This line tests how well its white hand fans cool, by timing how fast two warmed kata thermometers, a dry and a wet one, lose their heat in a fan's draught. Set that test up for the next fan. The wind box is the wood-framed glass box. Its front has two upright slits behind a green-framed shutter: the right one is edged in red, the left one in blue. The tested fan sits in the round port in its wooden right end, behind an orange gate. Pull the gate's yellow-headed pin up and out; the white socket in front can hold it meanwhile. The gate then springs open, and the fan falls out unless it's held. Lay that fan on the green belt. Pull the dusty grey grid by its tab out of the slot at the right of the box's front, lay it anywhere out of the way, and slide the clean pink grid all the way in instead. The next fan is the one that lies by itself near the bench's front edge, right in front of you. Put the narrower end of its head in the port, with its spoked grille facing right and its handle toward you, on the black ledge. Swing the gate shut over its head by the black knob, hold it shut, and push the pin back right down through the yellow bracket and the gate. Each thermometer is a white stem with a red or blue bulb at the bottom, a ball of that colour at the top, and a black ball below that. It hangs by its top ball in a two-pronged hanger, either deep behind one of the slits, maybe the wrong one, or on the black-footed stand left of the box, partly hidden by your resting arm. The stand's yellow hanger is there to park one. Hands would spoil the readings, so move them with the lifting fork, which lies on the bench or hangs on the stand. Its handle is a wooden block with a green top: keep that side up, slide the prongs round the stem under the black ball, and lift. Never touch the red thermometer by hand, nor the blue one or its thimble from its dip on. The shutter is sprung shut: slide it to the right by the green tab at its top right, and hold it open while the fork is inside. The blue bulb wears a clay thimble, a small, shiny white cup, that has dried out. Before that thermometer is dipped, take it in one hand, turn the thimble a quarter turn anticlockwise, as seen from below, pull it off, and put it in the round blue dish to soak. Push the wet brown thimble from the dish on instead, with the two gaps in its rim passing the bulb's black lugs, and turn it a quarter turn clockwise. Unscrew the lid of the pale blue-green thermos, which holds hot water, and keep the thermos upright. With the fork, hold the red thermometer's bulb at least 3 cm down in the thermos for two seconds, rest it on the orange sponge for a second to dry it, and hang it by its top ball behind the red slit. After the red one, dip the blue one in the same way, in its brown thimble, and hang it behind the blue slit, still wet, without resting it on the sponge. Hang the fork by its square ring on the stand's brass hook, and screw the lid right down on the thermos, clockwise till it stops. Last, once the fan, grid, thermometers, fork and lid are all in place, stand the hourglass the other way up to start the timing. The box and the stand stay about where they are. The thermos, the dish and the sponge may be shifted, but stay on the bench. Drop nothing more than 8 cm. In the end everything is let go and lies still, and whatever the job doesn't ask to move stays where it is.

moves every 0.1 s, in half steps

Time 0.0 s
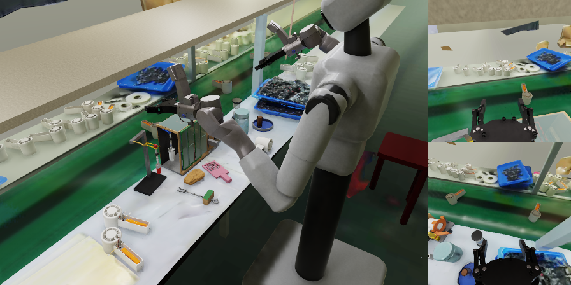C533 R549643629423559526532500595070e669637591 L448636521426523563565503576070e552667440

R488510482500498500465 L517492506505494511487
R476518465500498500466 L535486510509490521487
R456532432500490500478 L571484527518484534492
R443542410500484500494e493480521 L589478531524478547500
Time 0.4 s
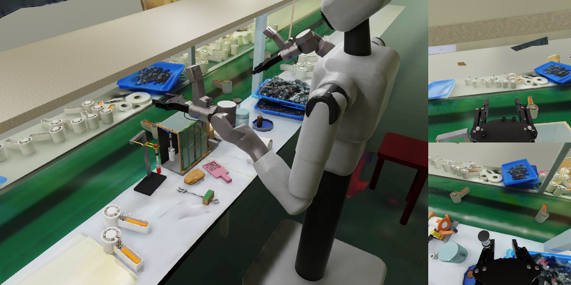C533 R544647623423559525530500595037e667639590 L453631521417503555556509583058e562669440

R437550395500476498500e488466535 L609484544526478552500e581504482
R439556392503470494500 L610486542526476554500e537500493
R436552387501464494500 L619488551525482556500
R432550387501460494500 L619486551527484556500
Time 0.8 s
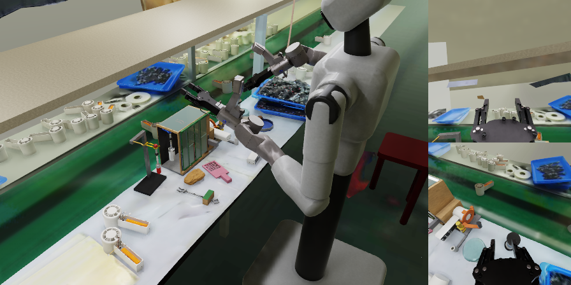C533 R530660598421561506507499600036e660636596 L478622528419451532532509594058e572670439

R431546393501458492500 L619504545527510544500e466500502
R431546389499458490500 L622516541522538535500e450496462
R434542397501460490500 L600532525507558521500
R440540402501458488500e405494518 L577544514497570506500
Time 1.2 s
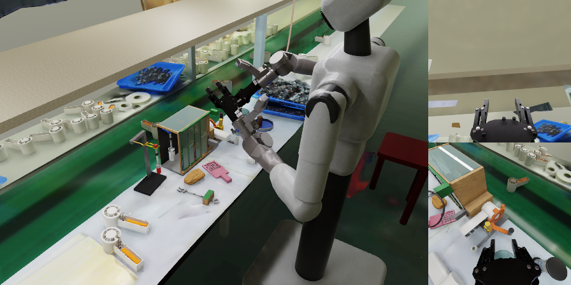C533 R517670575428567482476500597036e643639599 L501626535442431545558505582058e565668432

R453528428501468490500e421486518 L561546500492572499500
R464516453503478494500 L555546497490572497500
R481506477502488496500 L551548496487572494500
R493502495 L549548498485570492500
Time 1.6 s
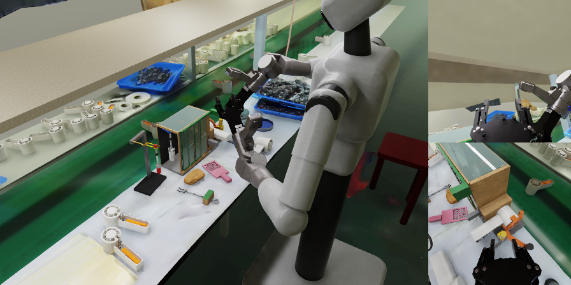C533 R512674566434571473463500593036e633637601 L512636535470438573591504540058e550658413

L548558502478564485500
L546574506468558480500
L535580512455530470500
L518584518444502467500e498460453
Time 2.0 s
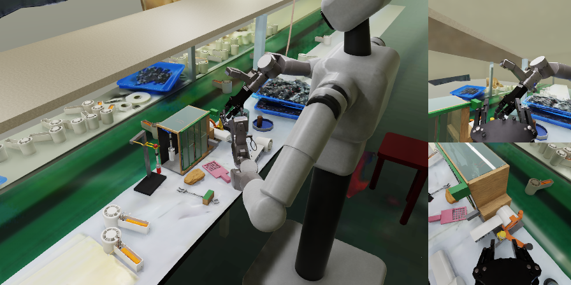C533 R511674567434571474463500593036e632637602 L518653537485466593599490513058e536646404

Re501486508 L512568518446480467500e521484464
Re501484510 L498558516447464471500
R500500504 L498546518451460476500
L498542520453458476500
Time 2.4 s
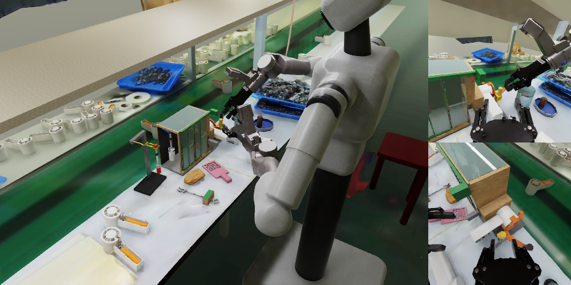C533 R511674566434571473463500593036e632635603 L516668540456511589588483545058e541648404

L497542522453456476500
L497538526453458476500
L497534528456460478500
L491532527458460481500
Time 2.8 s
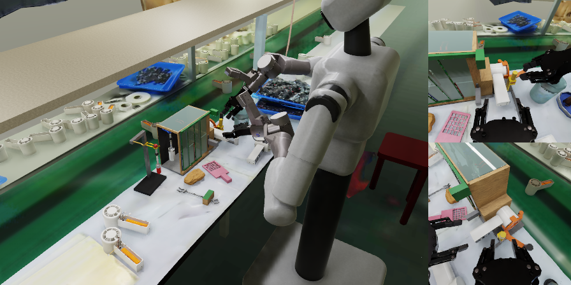C533 R511674566434571473463500593036e632635603 L515677543438544565569491572058e548663423

Re501488508 L493528523468470484500e594548631
Re501486508 L494516519479478489500e594528600
R501498504 L500520504487486490500
L502508502497496496500
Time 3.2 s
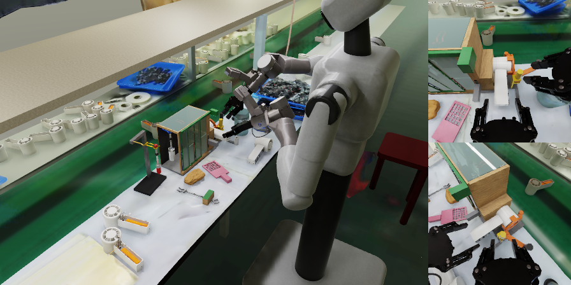C533 R511674566435571473463500593036e632634604 L514681546433560544555500583058e563669444

L498504498
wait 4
R487514494 L483518508
R473530489 L467532520
R468540486500502500500 L457536523e496500516
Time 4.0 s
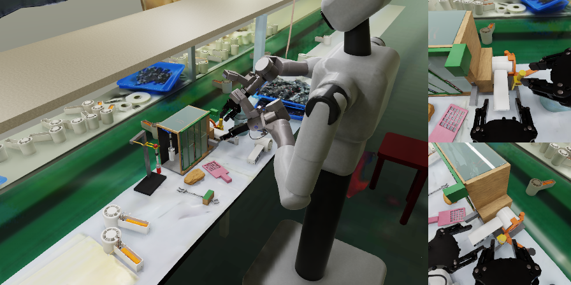C533 R508677565434570474463500593036e629635603 L510686549434560544555500583058e562669445

R468538486 L457534525e498500518
R481524490500500500464 L478522515500500500460
R495510495500500500464 L491504505500500500460
R500502502500500500478 L498496502500500500460
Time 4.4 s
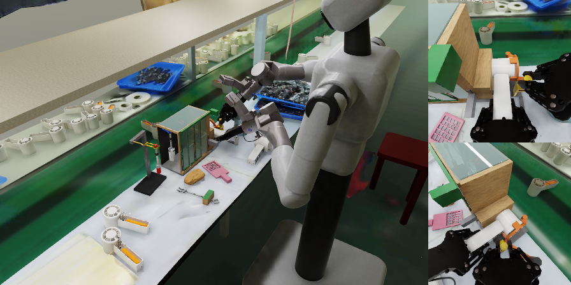C533 R505681564434570474463500593015e626637601 L506690551434560544555500583035e562669447

R500502502500500500486 L498496502500500500466
R500502502500500500486 L498496502500500500466
R500502502500500500486 L498496502500500500466
hold
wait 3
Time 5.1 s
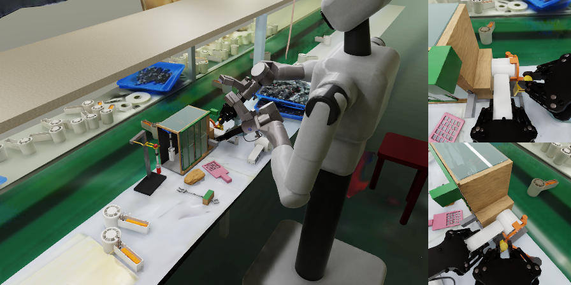C533 R505681564434570474463500593015e626637601 L506690551434561544556500583035e562669447

hold
R500484500
R500466500
R500452500
R500448500
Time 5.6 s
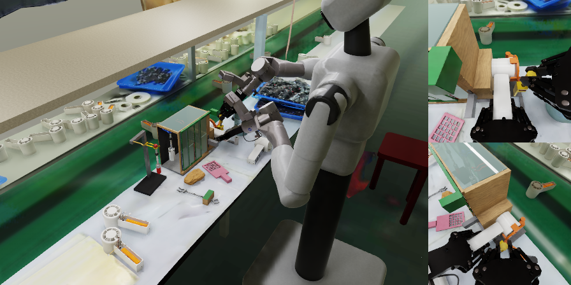C533 R505676564434571474463500593015e626636602 L506690551434561544556500583035e562669447

R502444502
R501440504
R516458530
R532480552e545458528
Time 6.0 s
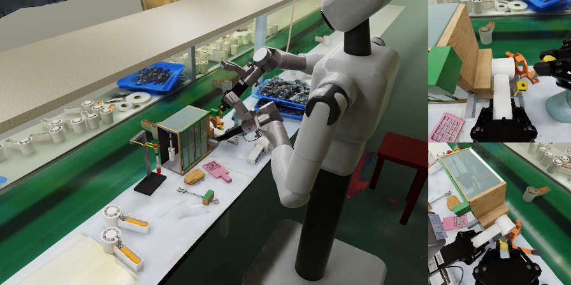C533 R507667568434570474463500593015e628632604 L506690551434561544556500583035e562669447

R538496563e553456527
R537498555
R521498527
R507498507
